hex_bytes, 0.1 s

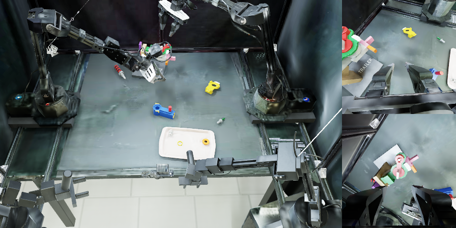R -12 770 1153, -25 97 -4, 68 15 -72, 46. L -41 907 1001, 70 66 28, 39 -2 -92, 33. Camera 1017, 0 76 65, 100 0 0

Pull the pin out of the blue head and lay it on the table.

80984A7C88727BF7A23BA7F48617FA78480586B749
